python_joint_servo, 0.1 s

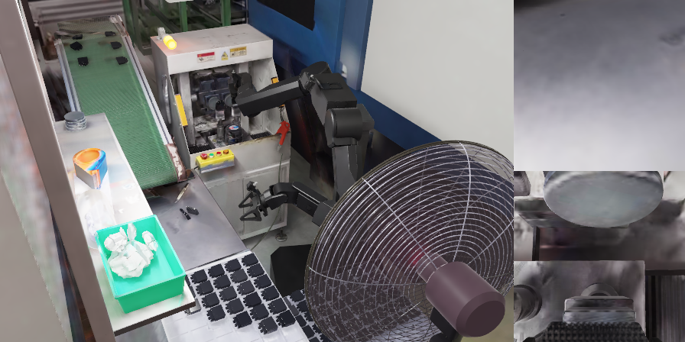R joints -62 24 -93 -67 63 21 56, 323 -751 153, 17 -51 -84, -95 -31 0, 47. L joints 0 -38 -42 122 23 50 -34, 372 218 121, 88 -1 -48, -1 -100 0, 74. Camera 468 1565 1235, -9 -82 -56, -99 11 0
right.servo_j([-1.074, 0.421, -1.619, -1.166, 1.103, 0.362, 0.969])
right.gripper.move(0.047)
left.servo_j([0.004, -0.661, -0.736, 2.123, 0.395, 0.881, -0.598])
left.gripper.move(0.074)

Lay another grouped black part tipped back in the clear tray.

right.servo_j([-1.072, 0.426, -1.619, -1.152, 1.106, 0.347, 0.963])
right.gripper.move(0.037)
left.servo_j([0.008, -0.655, -0.739, 2.120, 0.389, 0.885, -0.607])
left.gripper.move(0.076)
